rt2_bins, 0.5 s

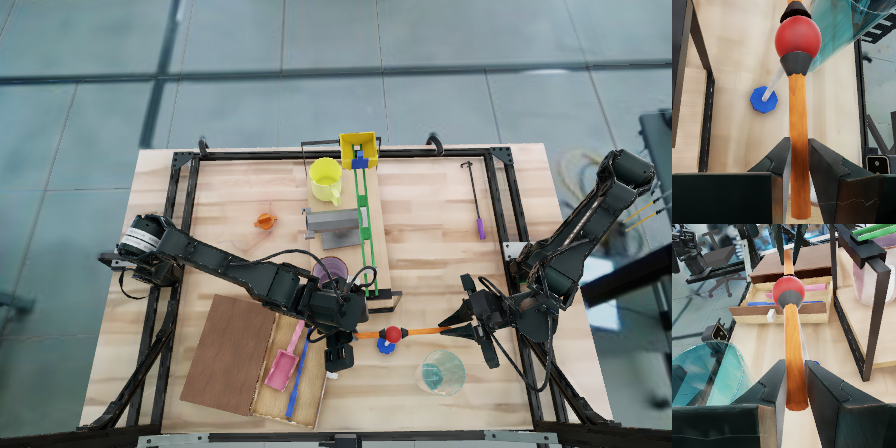R -164 -208 170, -16 90 -41, 97 6 -25, 12. L -175 -16 169, -19 -53 -83, -96 -6 26, 11. Camera -304 5 1036, 40 1 -92, -1 -100 -2

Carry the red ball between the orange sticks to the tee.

0 129 112 145 128 128 128 255 128 144 144 128 128 128 255
